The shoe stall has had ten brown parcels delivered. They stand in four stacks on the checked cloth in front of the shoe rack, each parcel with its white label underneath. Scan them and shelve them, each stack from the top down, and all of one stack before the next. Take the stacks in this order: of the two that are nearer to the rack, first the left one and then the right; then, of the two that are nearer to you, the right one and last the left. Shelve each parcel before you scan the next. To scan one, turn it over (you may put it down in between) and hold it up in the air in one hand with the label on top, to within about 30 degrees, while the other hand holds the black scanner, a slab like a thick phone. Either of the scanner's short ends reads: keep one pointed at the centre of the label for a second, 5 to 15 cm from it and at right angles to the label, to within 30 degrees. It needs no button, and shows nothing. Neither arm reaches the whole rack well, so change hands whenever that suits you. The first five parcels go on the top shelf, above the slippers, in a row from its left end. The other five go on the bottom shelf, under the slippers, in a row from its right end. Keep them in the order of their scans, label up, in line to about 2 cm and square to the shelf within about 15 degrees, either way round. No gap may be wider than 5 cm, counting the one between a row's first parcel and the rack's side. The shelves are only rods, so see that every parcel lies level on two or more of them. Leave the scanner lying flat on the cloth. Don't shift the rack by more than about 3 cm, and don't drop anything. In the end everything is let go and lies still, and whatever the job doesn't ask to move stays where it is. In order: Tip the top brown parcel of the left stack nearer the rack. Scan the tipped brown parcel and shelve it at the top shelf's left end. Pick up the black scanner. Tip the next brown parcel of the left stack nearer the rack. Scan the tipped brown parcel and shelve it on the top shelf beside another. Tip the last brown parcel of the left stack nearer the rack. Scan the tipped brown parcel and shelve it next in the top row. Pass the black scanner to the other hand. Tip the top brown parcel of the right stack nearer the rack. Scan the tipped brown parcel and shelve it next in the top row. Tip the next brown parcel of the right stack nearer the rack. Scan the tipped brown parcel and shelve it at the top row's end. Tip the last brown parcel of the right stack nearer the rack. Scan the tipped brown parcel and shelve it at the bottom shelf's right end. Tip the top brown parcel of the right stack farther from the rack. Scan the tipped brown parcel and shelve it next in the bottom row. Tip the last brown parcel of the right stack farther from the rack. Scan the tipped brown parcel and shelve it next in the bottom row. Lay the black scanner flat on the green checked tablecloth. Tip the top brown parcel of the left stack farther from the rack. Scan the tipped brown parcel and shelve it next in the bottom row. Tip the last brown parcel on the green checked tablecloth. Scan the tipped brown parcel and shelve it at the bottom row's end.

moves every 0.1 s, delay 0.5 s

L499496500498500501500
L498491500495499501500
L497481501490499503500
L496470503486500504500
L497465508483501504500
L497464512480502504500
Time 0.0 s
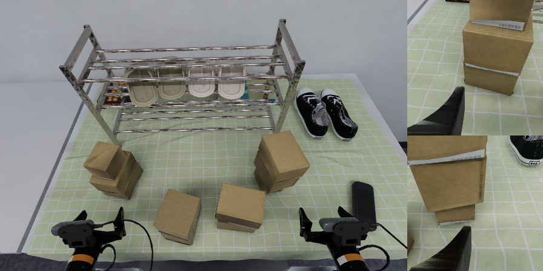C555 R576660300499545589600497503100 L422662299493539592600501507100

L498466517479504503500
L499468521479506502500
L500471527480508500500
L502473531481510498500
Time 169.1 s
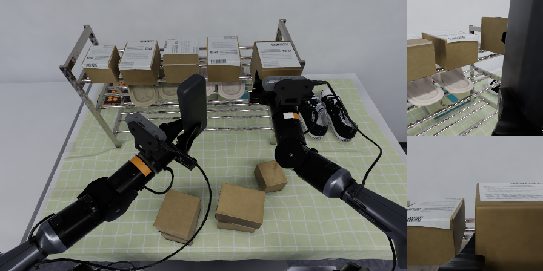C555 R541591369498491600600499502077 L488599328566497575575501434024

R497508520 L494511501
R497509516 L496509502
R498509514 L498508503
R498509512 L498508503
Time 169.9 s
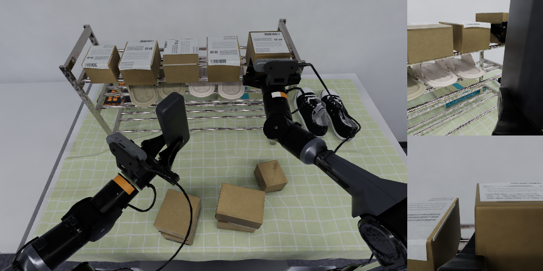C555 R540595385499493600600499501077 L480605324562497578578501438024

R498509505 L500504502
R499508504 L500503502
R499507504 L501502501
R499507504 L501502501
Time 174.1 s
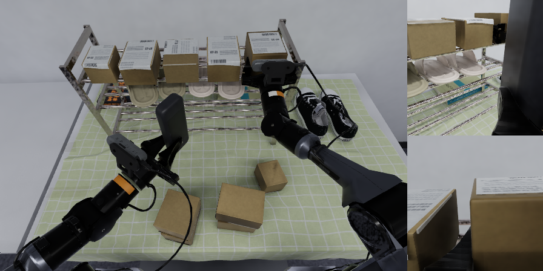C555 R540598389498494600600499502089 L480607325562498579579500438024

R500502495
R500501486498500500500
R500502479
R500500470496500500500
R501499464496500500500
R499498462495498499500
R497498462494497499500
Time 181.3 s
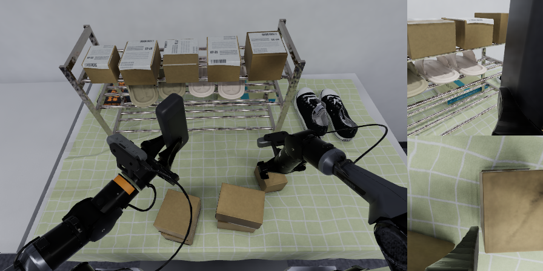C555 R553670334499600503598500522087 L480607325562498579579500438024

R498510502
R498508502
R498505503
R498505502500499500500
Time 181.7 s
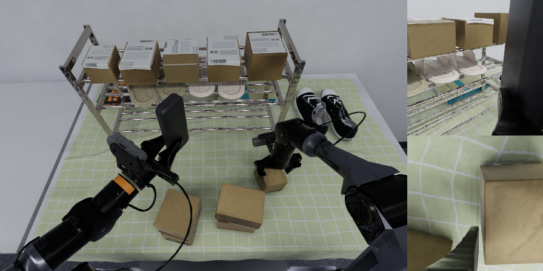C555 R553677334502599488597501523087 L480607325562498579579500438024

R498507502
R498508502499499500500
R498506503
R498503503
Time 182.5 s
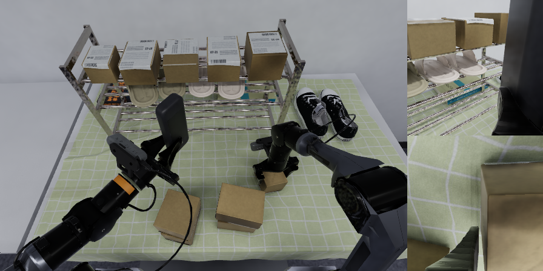C555 R553683333503598482597501523087 L480607325562498579579500438024

R498498503
R498499502
R499499501
hold
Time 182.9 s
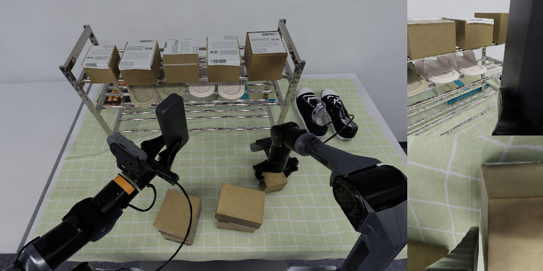C555 R553683333503598482597501523087 L480607325562498579579500438024

hold
hold
R499500499500500500495
R499500500500500500495
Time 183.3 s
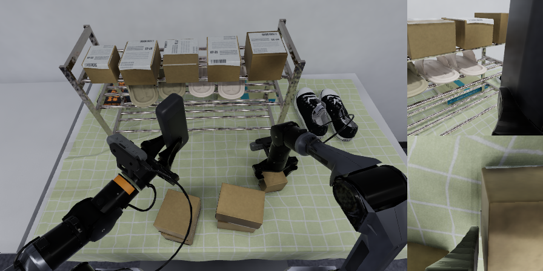C555 R552683334503599483597501524087 L480607325562498579579500438024

R500500500500501500495
R500500500500501500495
R500500500500501500495
R500500500500500500495
R500500500500500500495
R500500500500500500495
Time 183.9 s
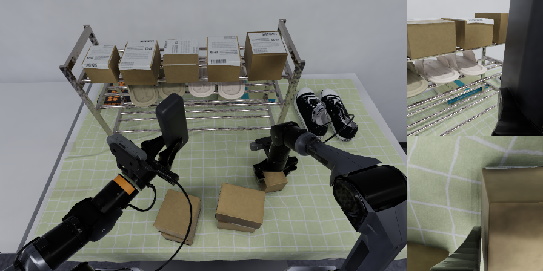C555 R552683334503599483597501524082 L480607325562498579579500438024

R500500500500500500495
R500500500500500500495
R500500500500500500495
R500500500500500500495
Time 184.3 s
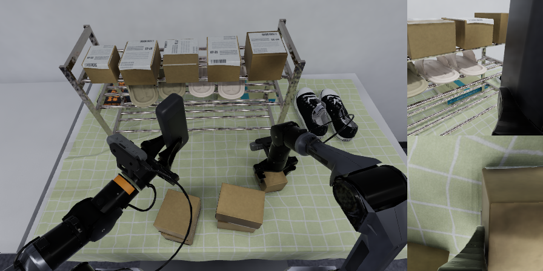C555 R552683334503599483597501524075 L480607325562498579579500438024

R500500500500500500495
R500500500500500500495
R500500500500500500495
R500500500500500500508
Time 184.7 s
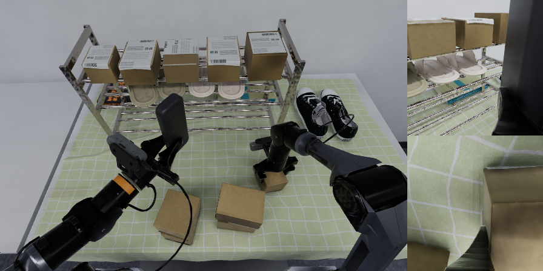C555 R552683334503599483597501524070 L480607325562498579579500438024

R500494500502500501500
R500489501503500501500
R500478501509500502500
R499470501513500503500
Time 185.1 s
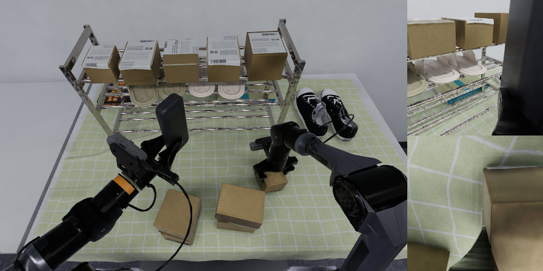C555 R552683334503599483597501524067 L480607325562498579579500438024

R498472503518500505500
R497478506521499506500
R496488508522499506500
R495493510523498506500
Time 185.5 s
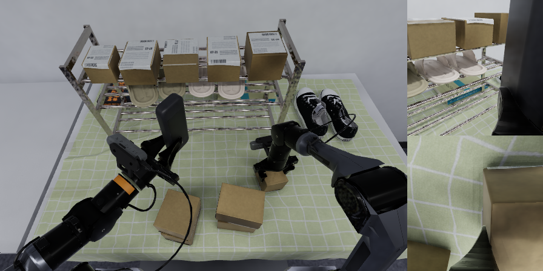C555 R552680334502599487597501524067 L480607325562498579579500438024

R495493510523498506500
R495492510524498506500
R495488509524497506500
R495486508524497507500
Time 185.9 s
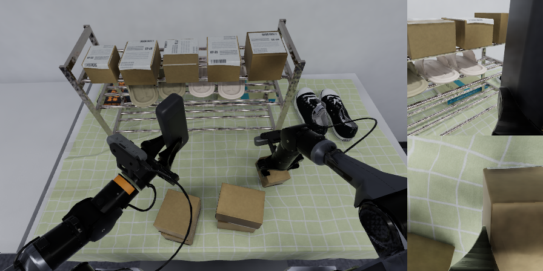C555 R551672336496600508597502524067 L480607325562498579579500438024

R495485507524497507500
R495484507525497506500
R491490514524497507500
R488495520524497507500
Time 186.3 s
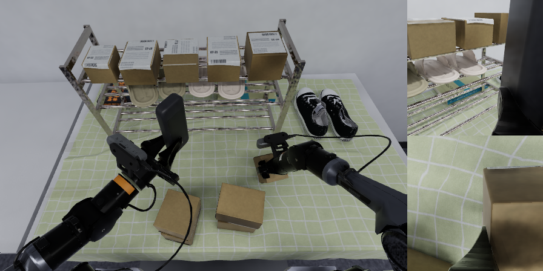C555 R550671337489594532596503526067 L480607325562498579579500438024

R486502528524497506500
R484509531523497506500
R483512529522497506500
R483511525522496506500
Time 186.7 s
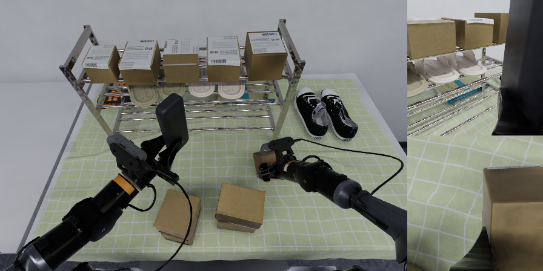C555 R549667339482582554596502529067 L480607325562498579579500438024

R485508519522496507500
R486506514522496507500
R489506508519497506500
R491508504516497505500
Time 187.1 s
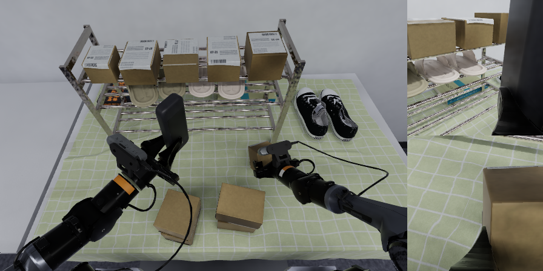C555 R544671347476566571595501531067 L480607325562498579579500438024

R495510500510498503500
R497510498506498501500
R498510497503498500500
R498506498
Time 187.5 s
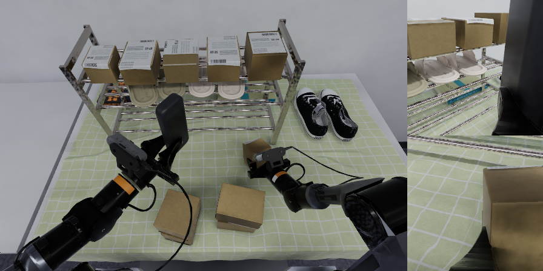C555 R541676352470549582594500534067 L480607325562498579579500438024

R500508495
R500510493498499499500
R501512491497499498500
R501514490495499498500
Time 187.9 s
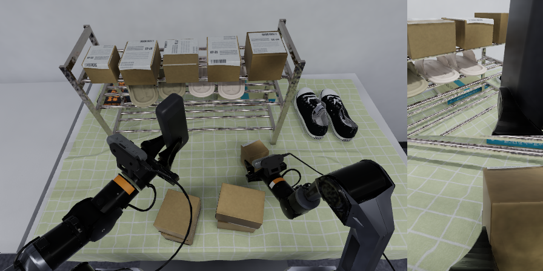C555 R540679353469541586594500534067 L480607325562498579579500438024

R502515488495499498500
R503515487494499498500
R503515488494499498500
R502514489495499498500
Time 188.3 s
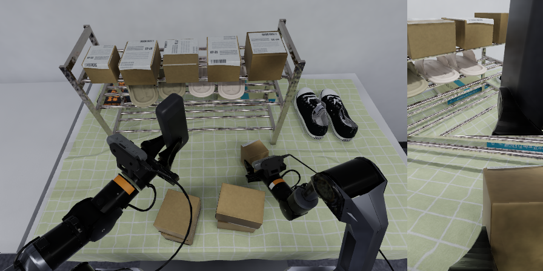C555 R540679353468539587594499535068 L480607325562498579579500438024

R502514490495499498500
R501514490495499498500
R502513491495499498500
R502513491495499498500
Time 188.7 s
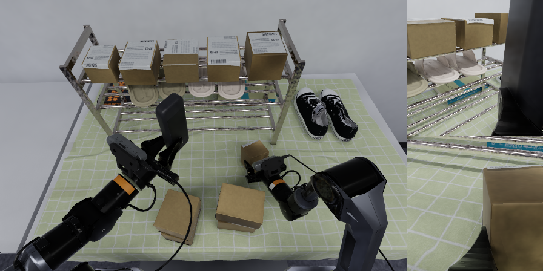C555 R540679352468539587594499535068 L480607325562498579579500438024

R501513492495499498500
R501512493495499498500
R501511494496499498500
R501509495496499498500
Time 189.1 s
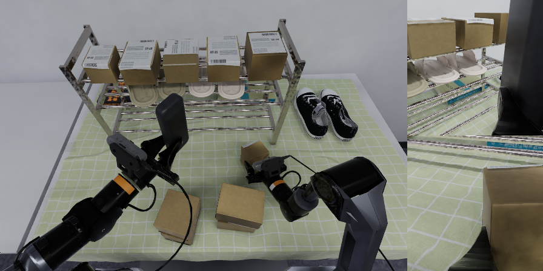C555 R540679352468539587594499535068 L480607325562498579579500438024

R500507496497499499500
R499507497497499499500
R499504499
hold
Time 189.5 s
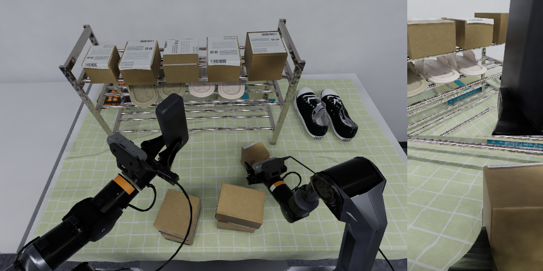C555 R541680351468540586594499535068 L480607325562498579579500438024

R499499502
R499499501
R499499501501500500514
R500499501500500500514
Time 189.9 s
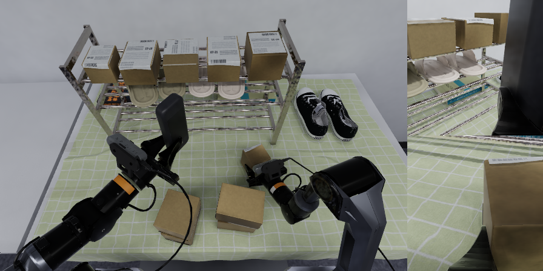C555 R541682350468543585593499536068 L480607325562498579579500438024

R500496502501500501508
R499485507506501502500
R498483509507501503500
R499484508507501502500
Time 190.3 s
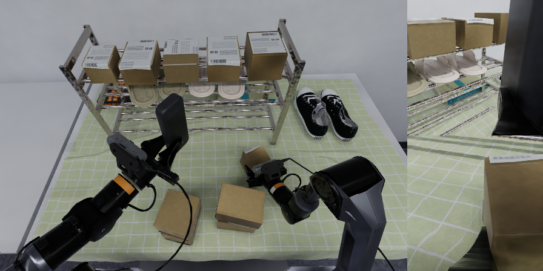C555 R541684349468545584593499536074 L480607325562498579579500438024

R499486507503501501500
R499490506499501500500
R500492504493501497500
R501493503488501495500
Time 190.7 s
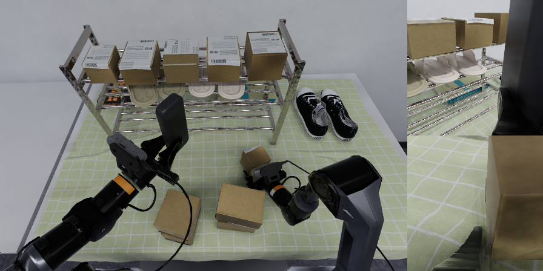C555 R541687347468549581593499537082 L480607325562498579579500438024

R501492501484501494500
R501492500482501493500
R502495500480501492500
R502498499479501492500
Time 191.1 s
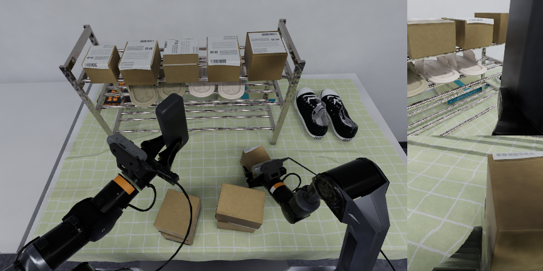C555 R540682349468547582593499537082 L480607325562498579579500438024

R502502499478501491500
R502505499477501491500
R502505497477501491500
R502504495477500492500
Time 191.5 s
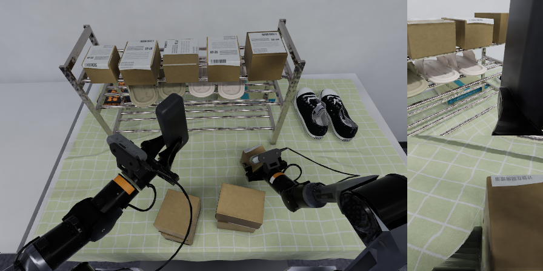C555 R540678351472562573593499537082 L480607325562498579579500438024

R501503493476500492500
R500504492475499492500
R501507492475499491500
R502508492475500490500
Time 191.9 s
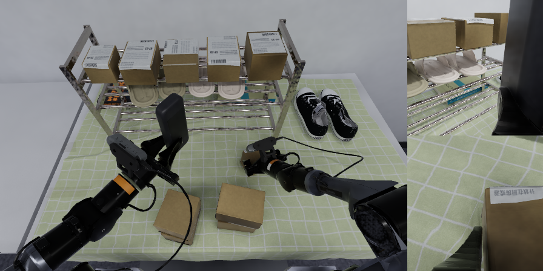C555 R540678352479579557593499536082 L480607325562498579579500438024

R503509492475500490500
R503508492476500490500
R503507492476500490500
R504506492477500491500
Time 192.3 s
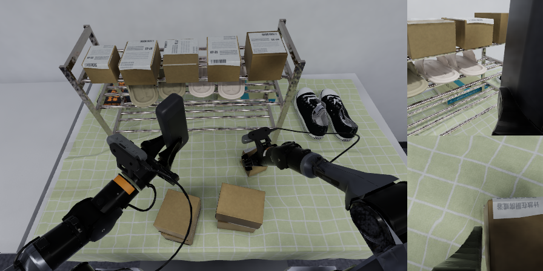C555 R539678352485592536593501536082 L480607325562498579579500438024

R504505492481500492500
R504504492485500494500
R503504493491500496466
R503503494494500497466
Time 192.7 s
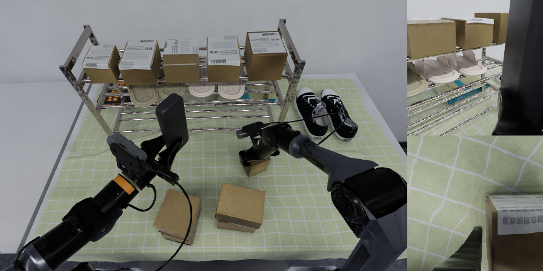C555 R539679352493599512593502536082 L480607325562498579579500438024

R502503495496500498480
R503503496497500498483
R503503496497500498483
R502503496498500499483
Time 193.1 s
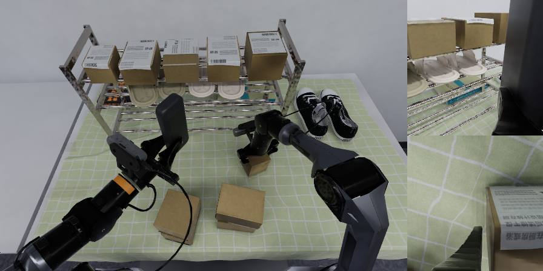C555 R539680351499600497593502537069 L480607325562498579579500438024

R502503496
R502503496
R502502497
R502502497
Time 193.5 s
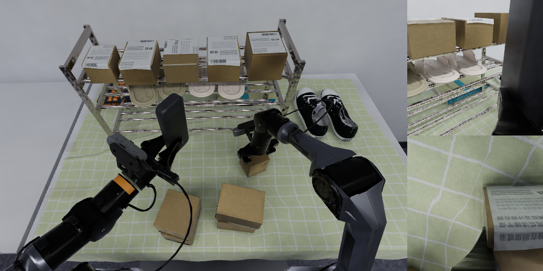C555 R539680351499600496593502537066 L480607325562498579579500438024

R502502497
R502502497
R501502497
R501502497
R501502497
R501502497
R501496498501500500490
R501491499503500501490
R500480502509500503490
R497470506516500506490
R492468516523500509490
R487469526529500512490
R484476531531500513490
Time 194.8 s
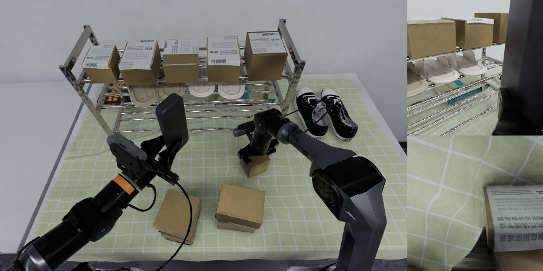C555 R540680349500600495593502537066 L480607325562498579579500438024

R483481533531500513490
R482481532531500513490
R483477531531500513490
R483472528531499513490 L506497504
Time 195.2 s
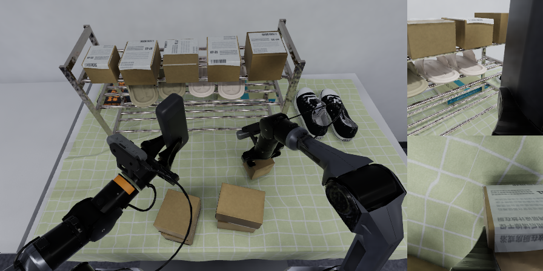C555 R541676347497600507593501537066 L480607325562498579579500438024

R484467527532499514490 L513493507500502499490
R486464523531499513490 L524487512500504499490
R487462521529500513490 L533482515500505498490
R488462518525500512490 L533481513501505499490
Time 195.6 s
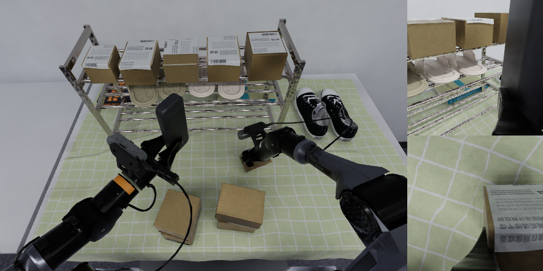C555 R538677352488594531593500538066 L480607325562498579579500438024

R490461516524500511490 L535484513501506500490
R491460514524500511490 L537486514500506499490
R491459513525500511490 L539487514500506499490
R492456510525500512490 L542489512500506499490
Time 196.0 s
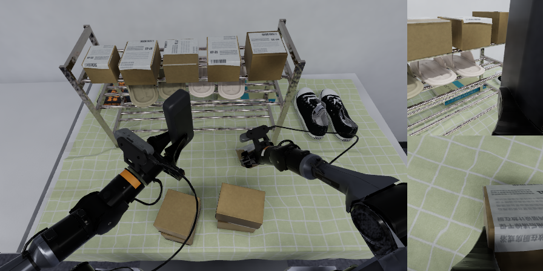C555 R536674354479583552592499539066 L486605329564499577577500436024

R493454508525500512490 L542489511500506499490
R494453507525500512490 L542490510501506500490
R495452505525499512490 L542492509501506499490
R496450502525499512490 L543493508501506499490
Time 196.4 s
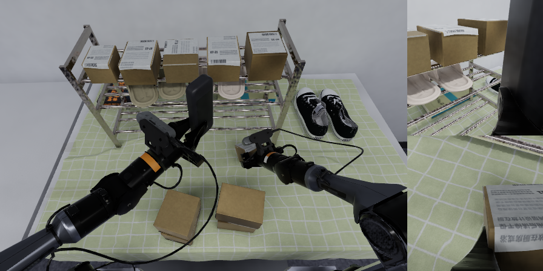C555 R535670354474572564592499539066 L498601334568499573573499432024

R497450501525500512490 L542494507500506499490
R498448497526500512490 L543495505500506499490
R500447495526500512490 L541496503501505499490
R501448495524500512490 L538497502501505499490
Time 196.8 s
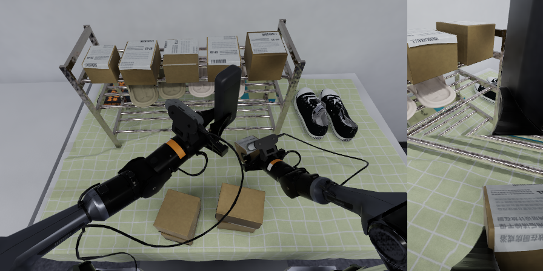C555 R535665352468558575592498540066 L512600338573499569569499427024

R500455500520501510490 L524496500501503499490
R501456499519501510490 L515494499
R502457497518501509490 L511493498501502499490
R503457496518501509490 L510492498
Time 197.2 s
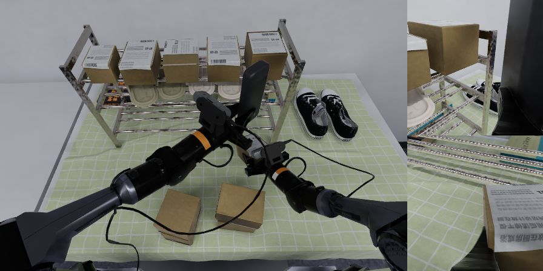C555 R535658348463542583591498541066 L527601341577500564564498423024

R502458497517501509490 L509492498
R502460498516501508490 L508493498
R502464501515501508490 L506493497
R502465501514501507490 L503492497
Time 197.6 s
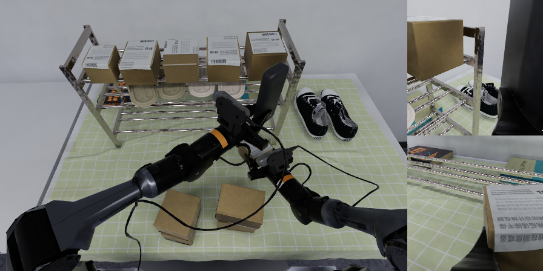C555 R536652344461530587591499542066 L534602342578500562562498422024

R502465501514501507490 L501492497
R502466500513501507490 L500492498
R502466499514501507490 L500491498
R501467501513501507490 L500491498
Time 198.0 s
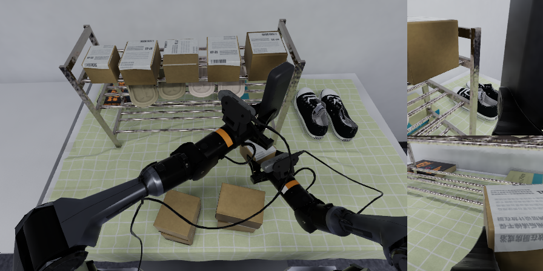C555 R537649341459522589591499542066 L536602342579500561561498421024

R501469503511501506490 L500492498
R501471505510501505490 L500495498
R500472505510501505490 L500496498
R500473504509501505490 L499497498
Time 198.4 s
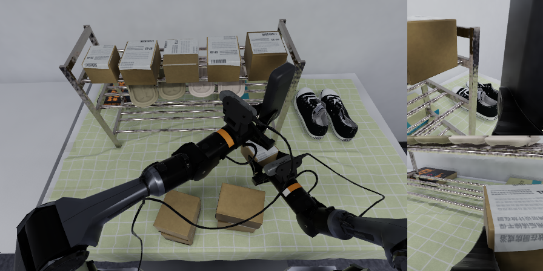C555 R538647340459518589591499542066 L537602342579500561561498421024

R499473504509501505490 L499497499
R500477505508501504490 L499497499
R500483504506501503490 L499498499
R501490503504501502490
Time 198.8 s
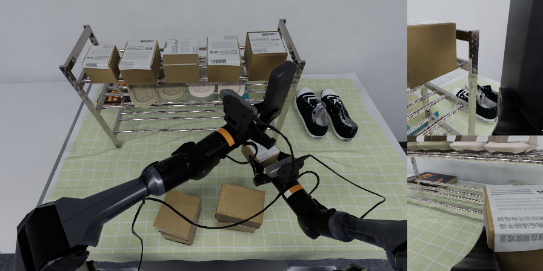C555 R538645339458516590591499542066 L537601341579499561561498421024

R501496502
hold
hold
hold
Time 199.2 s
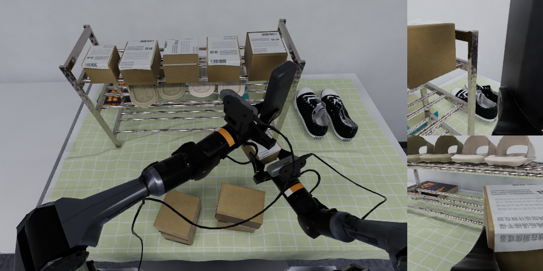C555 R537640340458508590591499542066 L537601341579499561561498421024

R500502500
R500502500
R500502500
hold
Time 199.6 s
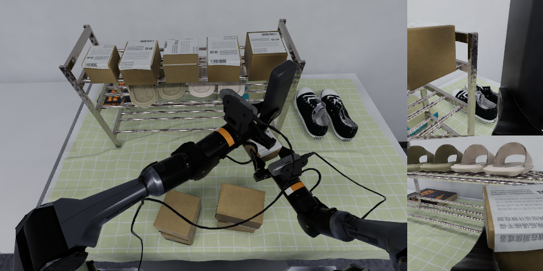C555 R538638340459505591591499541066 L537601341579499561561498421024

hold
R501506507498501499490 L493500500
R502510514497501498490 L486500499
R505517524496502498490 L475501497500498500490
R509522530495503498490 L467502497500496500490
R509524531495503497490 L465501497501495500490
R511524530495503498490 L464501497501495499490
R512525530495503498490 L463502496501495499490
R514527530495503499490 L462503495501495499490
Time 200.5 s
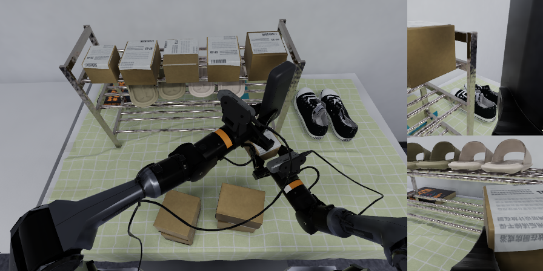C555 R538641344460508592592498540066 L534601339579500561561499421024

R510519521497502499490 L473502497501496500490
R507515522498504500490 L471504495501496500490
R504513526500507501490 L466507493501496500490
R504512528500508501490 L465509492501496500490
